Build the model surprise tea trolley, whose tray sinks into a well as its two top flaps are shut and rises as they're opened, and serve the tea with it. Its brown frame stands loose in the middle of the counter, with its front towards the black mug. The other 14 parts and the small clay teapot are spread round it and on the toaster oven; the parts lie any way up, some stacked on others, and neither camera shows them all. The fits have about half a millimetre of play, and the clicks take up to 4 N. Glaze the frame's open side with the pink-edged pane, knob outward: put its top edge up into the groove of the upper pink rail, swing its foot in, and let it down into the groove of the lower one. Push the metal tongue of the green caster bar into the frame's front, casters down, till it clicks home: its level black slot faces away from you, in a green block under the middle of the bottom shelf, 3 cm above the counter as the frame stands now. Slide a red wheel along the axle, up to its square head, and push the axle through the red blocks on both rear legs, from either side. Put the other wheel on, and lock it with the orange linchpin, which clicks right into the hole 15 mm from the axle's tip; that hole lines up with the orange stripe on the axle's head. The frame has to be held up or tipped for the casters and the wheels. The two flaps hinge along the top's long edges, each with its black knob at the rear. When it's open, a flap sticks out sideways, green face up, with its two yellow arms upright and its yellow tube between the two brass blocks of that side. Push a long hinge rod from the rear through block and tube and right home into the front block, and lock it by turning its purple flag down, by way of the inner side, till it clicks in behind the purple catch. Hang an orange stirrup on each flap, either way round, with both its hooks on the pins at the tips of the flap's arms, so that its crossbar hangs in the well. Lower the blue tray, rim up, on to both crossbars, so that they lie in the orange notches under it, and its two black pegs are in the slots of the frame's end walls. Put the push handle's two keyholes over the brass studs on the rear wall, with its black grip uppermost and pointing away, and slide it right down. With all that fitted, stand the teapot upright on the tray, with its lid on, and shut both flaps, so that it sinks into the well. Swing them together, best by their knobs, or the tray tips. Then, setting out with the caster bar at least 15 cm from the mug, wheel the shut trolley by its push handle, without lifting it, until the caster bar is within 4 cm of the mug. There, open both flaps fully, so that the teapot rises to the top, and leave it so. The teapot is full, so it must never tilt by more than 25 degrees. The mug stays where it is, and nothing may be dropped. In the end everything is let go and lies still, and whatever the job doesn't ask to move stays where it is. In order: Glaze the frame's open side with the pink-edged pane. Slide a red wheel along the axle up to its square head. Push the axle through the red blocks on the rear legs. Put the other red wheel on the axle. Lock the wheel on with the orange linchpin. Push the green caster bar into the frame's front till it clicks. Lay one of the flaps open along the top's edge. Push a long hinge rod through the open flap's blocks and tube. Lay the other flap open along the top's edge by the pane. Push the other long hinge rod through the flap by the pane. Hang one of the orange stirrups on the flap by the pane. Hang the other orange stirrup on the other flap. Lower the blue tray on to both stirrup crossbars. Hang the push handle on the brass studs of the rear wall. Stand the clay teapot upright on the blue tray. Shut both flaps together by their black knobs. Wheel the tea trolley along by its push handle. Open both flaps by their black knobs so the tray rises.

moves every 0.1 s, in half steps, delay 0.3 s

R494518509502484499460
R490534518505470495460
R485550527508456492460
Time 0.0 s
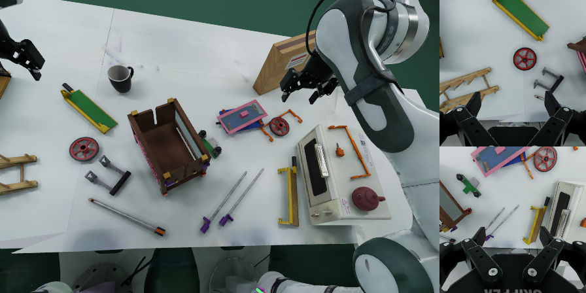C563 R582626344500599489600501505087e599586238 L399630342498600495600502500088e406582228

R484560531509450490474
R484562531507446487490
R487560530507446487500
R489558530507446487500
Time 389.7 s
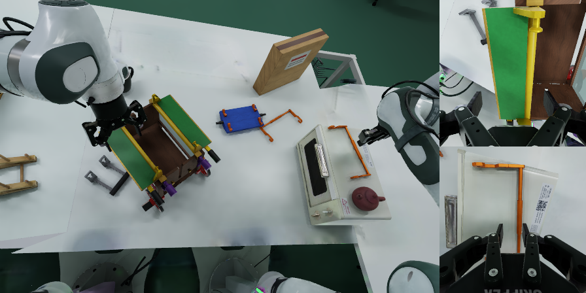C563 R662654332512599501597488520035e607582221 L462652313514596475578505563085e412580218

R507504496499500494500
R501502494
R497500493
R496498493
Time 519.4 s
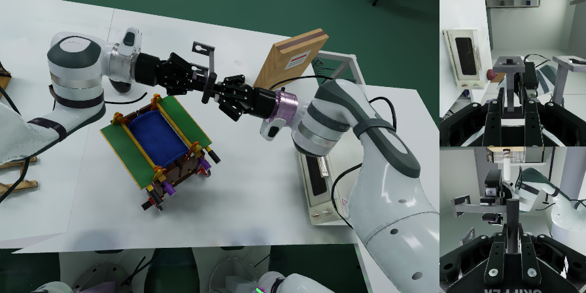C563 R512610335401492512488500401018e590581213 L513617345599506488506400499026e416587240

R497496497 L499502506
R500494500 L501502504
R502494500 L474500506
R502496500 L451498507
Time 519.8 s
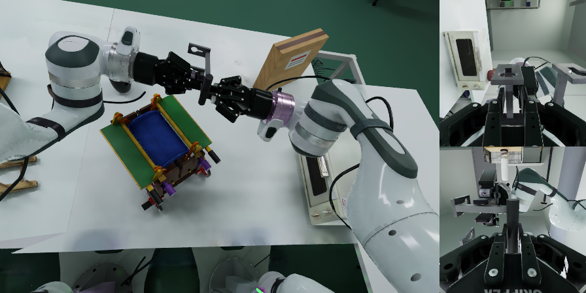C563 R510610334401493510490500401018e590581213 L512618346599506489506400499026e416587240

L437496506
L449496498
L455496491
L462498487499506498500
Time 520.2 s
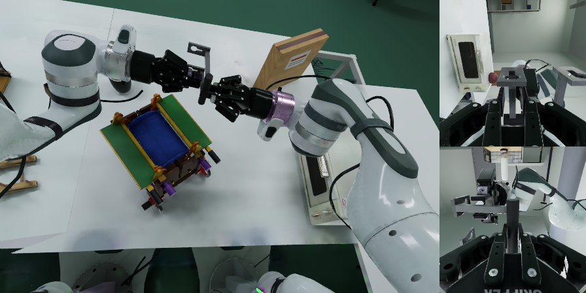C563 R510609334401492510490501401018e590581213 L508618348599507491507400498026e415587240

L465498483497506497500
L467498484497506497500
L471498485499506498500
L475498484
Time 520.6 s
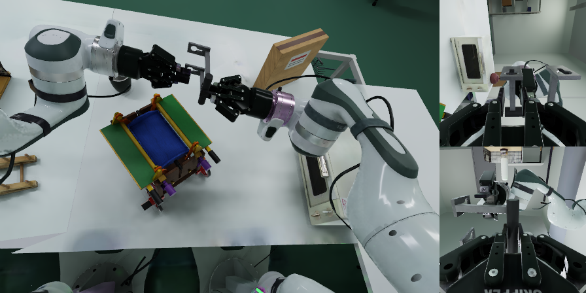C563 R510609334401492510490501401018e590581213 L501617350599507492507400498026e414587240

L477498484
L477498484
L477498484
L483498484
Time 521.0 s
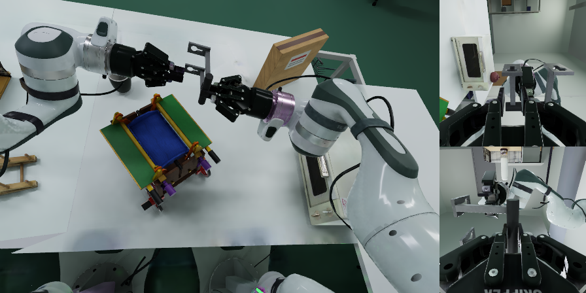C563 R510609334401492510490501401018e590581213 L498617350599507491506400498026e413587240

L488500483
L494500482
L496500483
L496500483
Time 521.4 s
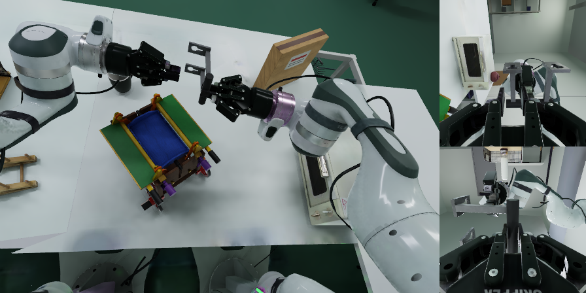C563 R510609334401492510490501401018e590581213 L496617350599507491506400498026e412587240

L496500483
L495500485
L494500490
L496500493
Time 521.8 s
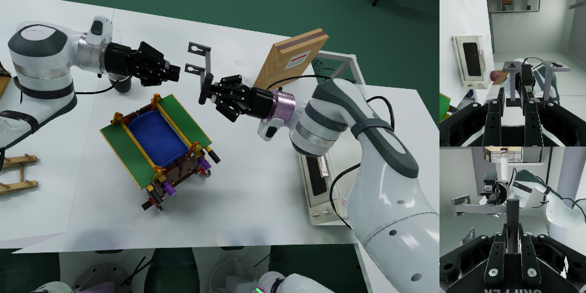C563 R510609334401492510490501401018e590581213 L496617350599506490506400498026e412587240

L499498498
hold
hold
hold
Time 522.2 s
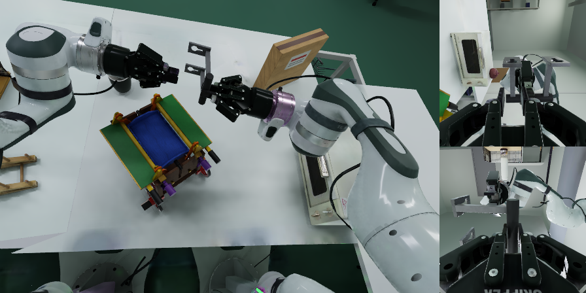C563 R510609334401492510490500401018e590581213 L495617348599506489505400498026e412587240

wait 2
R529494499505500489490 L491512502504502509475
R558488497507500479490 L481524504510504517475
R583480497511502472490 L471530508515504524476
R569478496509502478490 L477518511512502517492
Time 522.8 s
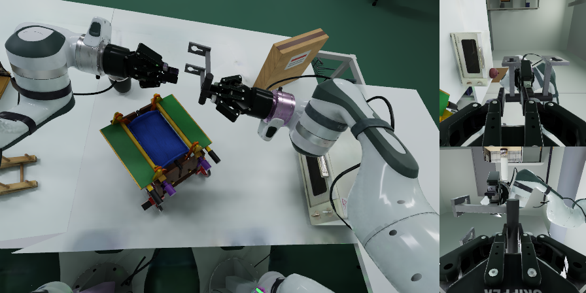C563 R510609334401493510490500400018e589581212 L495617348599506489506400498025e412587239

R569476488510502476490 L476516513512504519500
R569478479510500474490 L478520513515506522500
R580478474512498468490 L474528514516508526500
R562480482509500478490 L482518516514506520500
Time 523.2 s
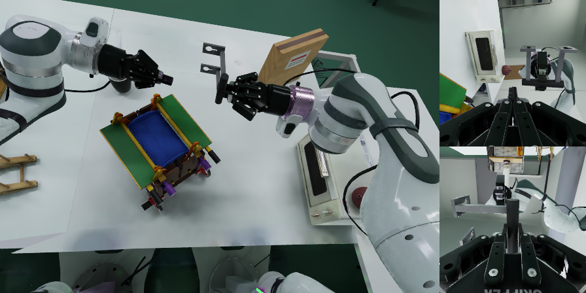C563 R521608334401503510490506401018e589581210 L491621347598516487515401493001e411586239

R562478474510500476490 L481520520514506520500
R562480465510498474490 L479524520515508522500
R572480457512496468490 L476530521517508525500
R576478446512496466490 L474532525516510526500
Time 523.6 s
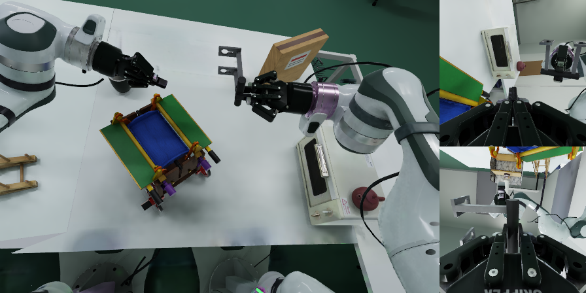C563 R531605331402515510492512401018e588582206 L487625347595528485526405485001e411586239

R574478438512496466490 L474534525518512527500
R567480436512496466490 L475534527516512526500
R558490428512496466490 L476536525516514528500
R550498421513494464490 L478536525516514528500
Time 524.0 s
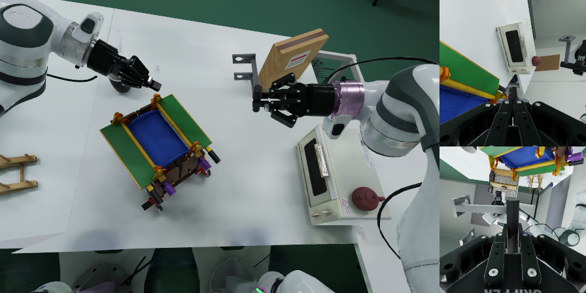C563 R543603324405531508497518402018e585582201 L481630347589543484539411476001e411587239

R544502420512494466490 L478534524516514528500
R532514415515492464490 L478534524516516528500
R525524413517492465490 L478534524516518528500
R518532416516490467490 L480532524514516526500
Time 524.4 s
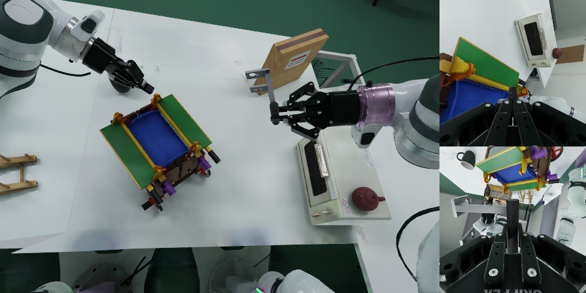C563 R551603314411545507503521402018e582584195 L477635348581555483548419468001e411587240

R507546417516490467490 L480534524512518528500
R499558419516488467490 L478534522512518528500
R493560424518486469490 L478534522512518528500
R484570430516484469490 L478534522512518528500
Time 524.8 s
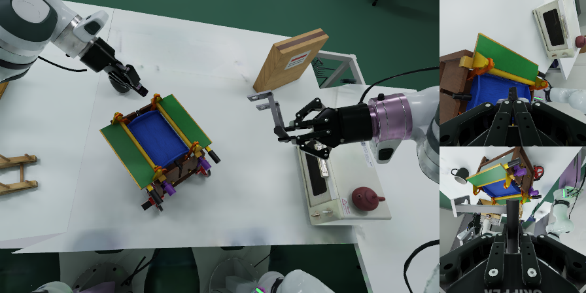C563 R554606302421561506510523403018e577587186 L472640348571568482557429458001e412588242

R474576436516484467490 L476534521512520528500
R472578444514484466490 L478532522510520527500
R468582453516484467490 L478532522510520527500
R468584460517482465490 L478534522510520529500
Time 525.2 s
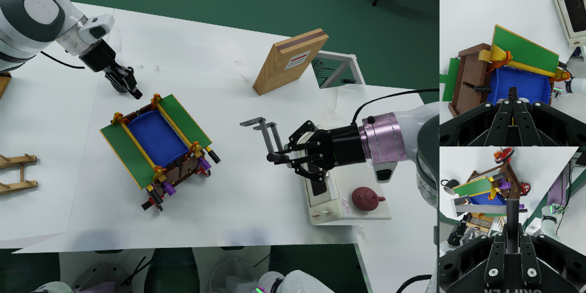C563 R553615290433574504520524405018e570593176 L466646349557580481563442448001e413589243

R469584468516482467490 L478532522510520527500
R467586474516482467490 L479532520510522527500
R466586478516482467490 L478534522508522527500
R466584480516480467490 L478534522508522527500
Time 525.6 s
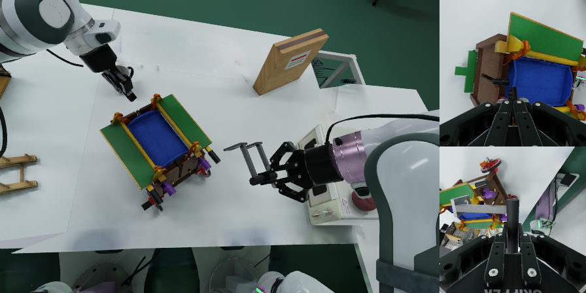C563 R548625283444583502529521407018e566599169 L461650350545587481566453441001e415590245

R465586483514480466490 L478536522508522527500
R464586485514478466490 L479536520508522527500
R463586489512478466490 L481536520506520526500
R463586491512476468490e479538476 L496554516506514518500
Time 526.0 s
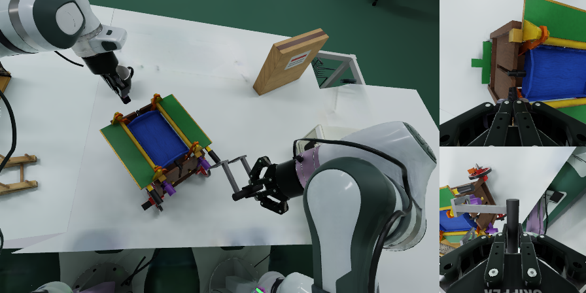C563 R542638278458591500539518409018e562605163 L456655350530593480565465433001e416591246

R462584495510476467490e478536480 L512572509504510509500
R462584497510474467490 L524590504503506503500
R475558502509478478490 L522574503
R472558504509478478490 L517548506
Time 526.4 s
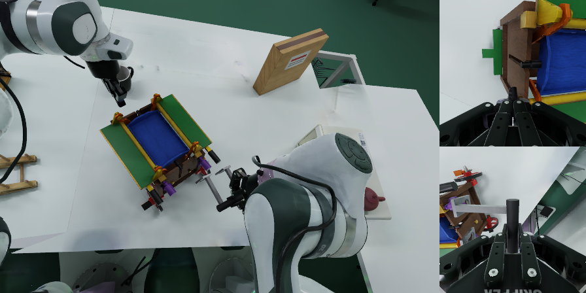C563 R535652274476597498549510413018e559611160 L452662350516597480562474426001e418591247

R470560505507476477490 L514520510
R464568504506476475490 L513506513506502499500
R468554505505478479490 L513502513506502499500
R469540519506482485490 L514502511506502499500
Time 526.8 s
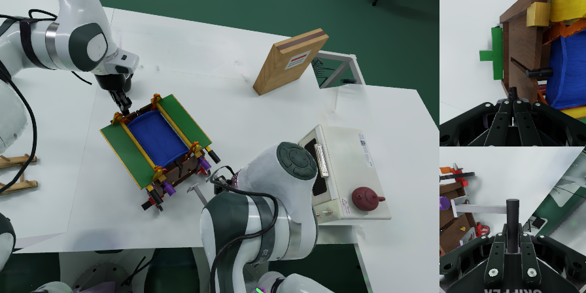C563 R530663273489599497555504416018e556615159 L453671349515596479562474426001e419592247

R470524530506484493490 L510502509
R472516539507488497490 L507502506
R470514538504488499490 L501502502
R467512535503488503490
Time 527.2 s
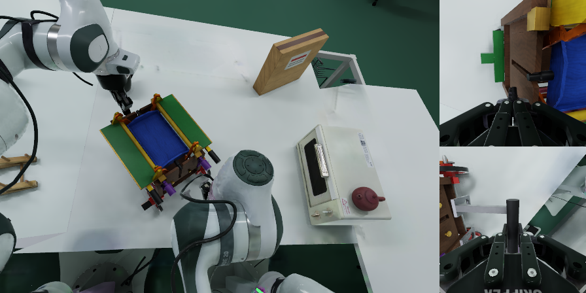C563 R527672272498600497559499419018e554616159 L454671350516597481561475425001e419592247

R466508531503488505490
R464506529503488507490
R465504527503488507490
R463506524501488506490
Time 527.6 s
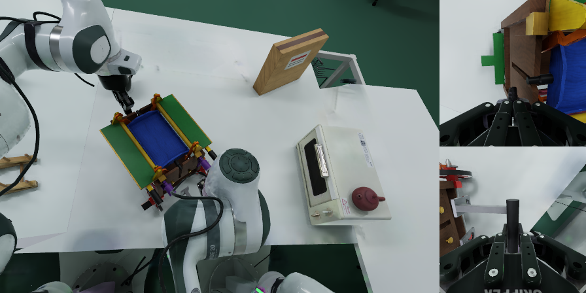C563 R526675276502600498559498419018e552617161 L455671351516597481561476425001e419592247

R463506524501488506490
R466502521501488506490
R471498520503490507490
R472494516503490507490
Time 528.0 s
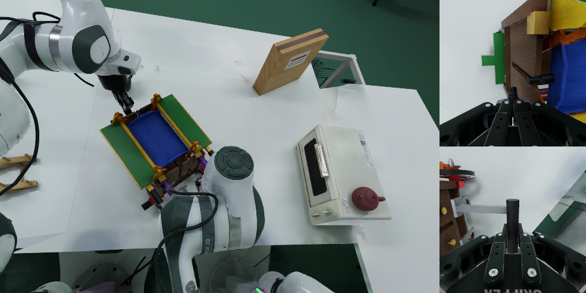C563 R524677278502600498559497420019e551616162 L455671351516597481561476425001e419592247

R474494514503490507490e508482510
R474494512503490507490e508482510
R474494512503490507490
R478496507501490506490
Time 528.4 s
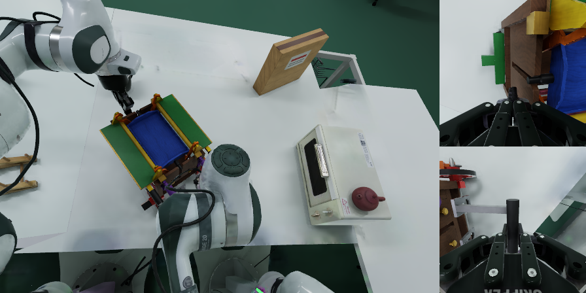C563 R524678279502600498560497420019e550616164 L455671351516597481561476425001e419592247

R485496505501492506490
R491498502499494504490
hold
hold
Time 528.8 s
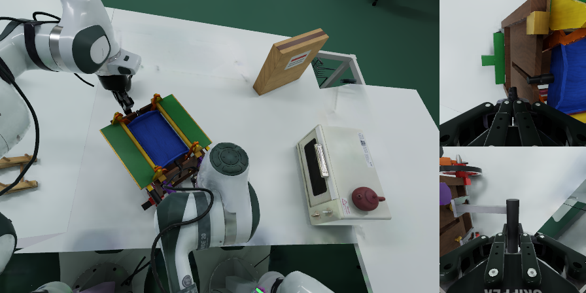C563 R521677280500600499562499422019e551614165 L455671351516597481561476425001e419592247

hold
hold
hold
hold
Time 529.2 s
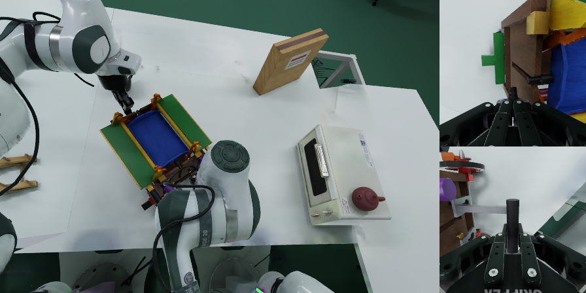C563 R520677280499600498563500423019e551613166 L455671351516597481561476425001e419592247

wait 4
R501500504 L503500497
R498500508504502499490 L506500493
R495500511 L509500490
R492500515 L509500488
R493502511 L507498489
R494502509 L504496493
R494500507 L503496495
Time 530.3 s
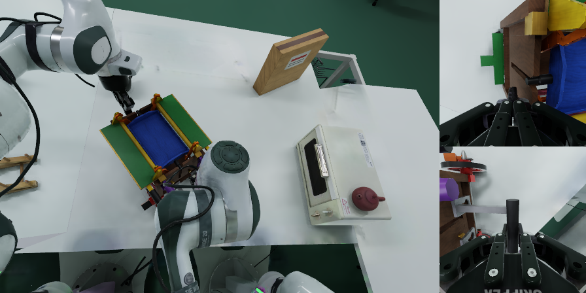C563 R520677281499600500564501423019e551613165 L455672350515597481561476424001e420592247

R496500507 L501496496
R496500507 L501498496
R496500507
R497500505
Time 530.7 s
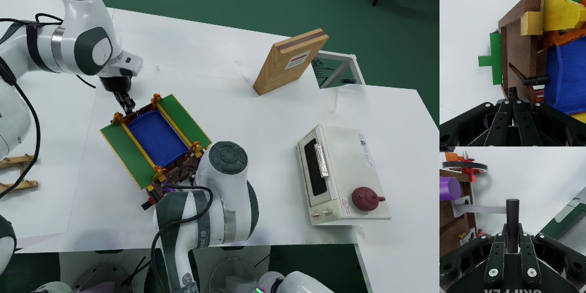C563 R519677281499600500564501423019e551613166 L456672350515597481560476424001e420591246

hold
hold
hold
R501498496
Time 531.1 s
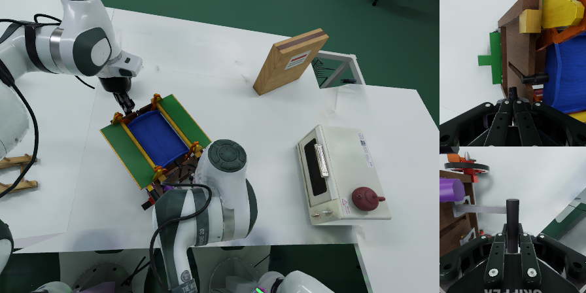C563 R519677283499600500564501423019e550613166 L456671349516597481561476424001e419591245

R501500496
R501500496
R501500496
R501500496
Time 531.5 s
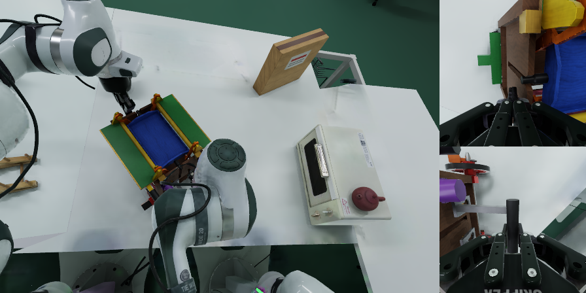C563 R519677283499600501563501422019e550613166 L456671349516597481561476425001e419591245

R501500496
R499500498501500502490
R496500501
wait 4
R499500506 L502500500
R496500509 L502500499
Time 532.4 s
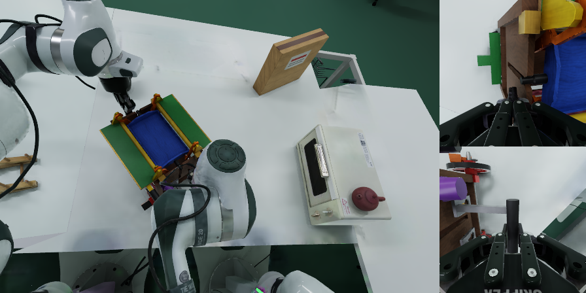C563 R518677283498600501563502422019e550614166 L456671349516597481561476425001e419591245

R492500515
R490500518
R486500523
R484500525
R481500526
R481500526
R484498523
R488498518
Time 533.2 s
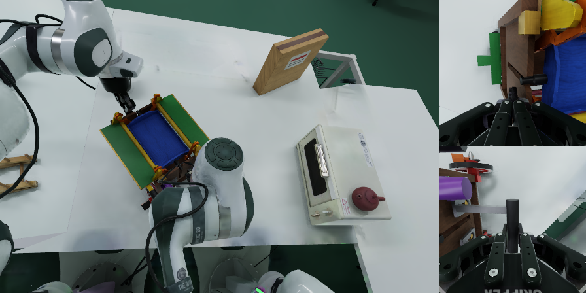C563 R517677284498600501563502422019e549614167 L456671349515597481561476425001e419591245

R489498514
R490498514
R490498514
R490498514
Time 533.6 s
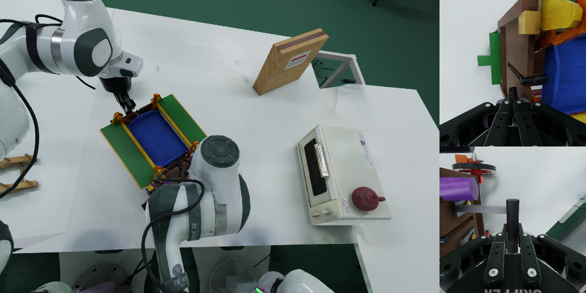C563 R516677286499600502563502422019e547614169 L456671349515597482561476425001e419591245

R491498512
R491498510 L503500497
R492496508 L505500495
R494496507 L506500493
R495496505 L508500492
R495496505 L508500492
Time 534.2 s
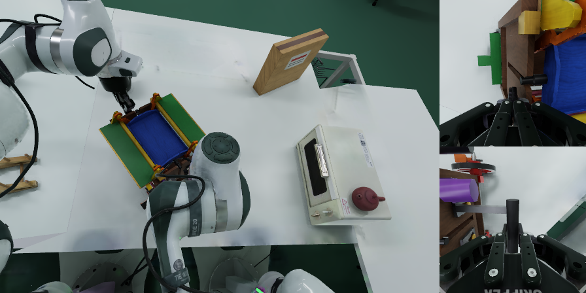C563 R516677287498600500563502422019e547613170 L455671350515597482562477425000e419591245

R495496505 L508500492
R495496505 L508500492
R495496503 L508500492
R495498503 L508500492
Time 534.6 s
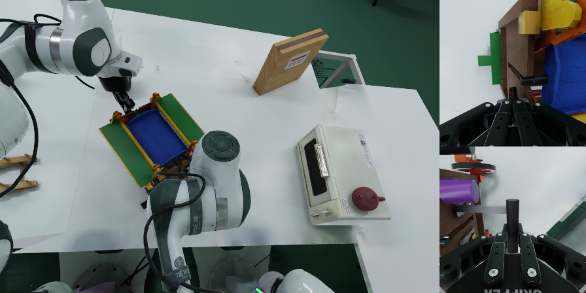C563 R515677287498600500563501423018e548612171 L455671350515597482562477425000e419591245

R495498503 L508500492
R495498503 L508500492
R495498503 L508500492
R495498503 L508500492
R493500504 L506500493
R493502504 L503500497
R493504504 L503500497
R492506506502500499490 L503500495
R493510504 L505500495
R495512505500500498490 L505500495
R496514501 L503500497
R498516500 L502500499
R500518500 L502500500
R500520498 L499500504
R502524499 L496500507
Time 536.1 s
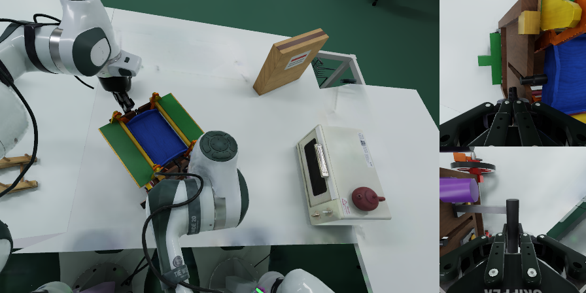C563 R515678287499600500563501423018e548612171 L455671350515597483562477425000e419591245

R502528499 L496500509
R502526499 L496500509
R503520497 L498500510
R503516497 L498500508
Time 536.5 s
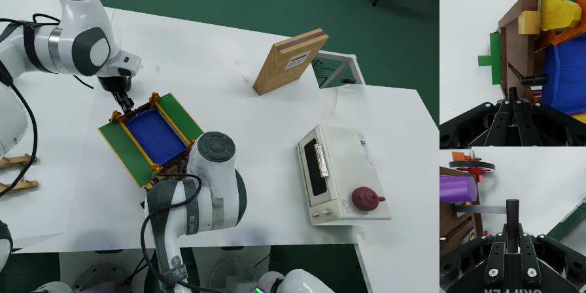C563 R515680287499600500564501423018e547612171 L455671350515597483562477425000e419591245

R505512497 L498500508
R505512497 L498500508
R505512495 L498500508
R505510495 L498500508
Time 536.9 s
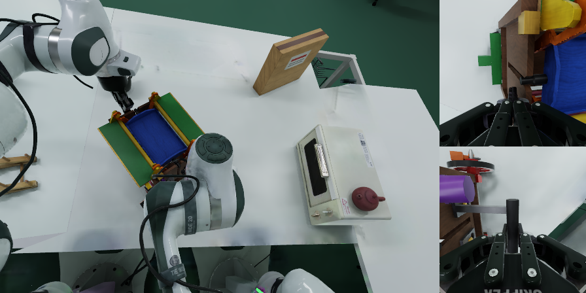C563 R515681287500600500564500423018e547612172 L454671350515597483562477425000e419591246

R505510495 L499500506
R508510494 L499500504
R508510494
R508508494
R508508492
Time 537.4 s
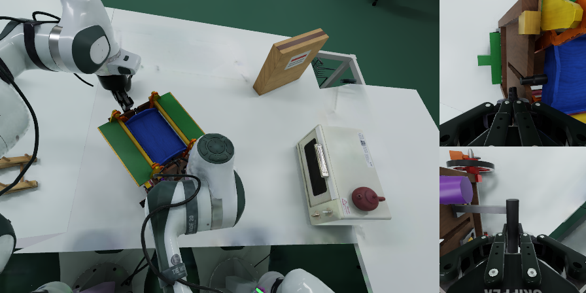C563 R514681288498600501563502422018e547612172 L454671351515597482562476425000e419592247

R508508492
R508508492
R510508492
R510508492
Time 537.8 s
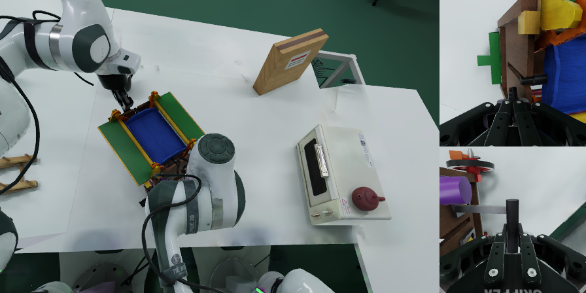C563 R514681288498600501563502422018e547612172 L454671351515597481561476425000e419592247

R510508492
R510508492500498498540
R510508492500498498540
R510508492500498498540
R510504492501498496540
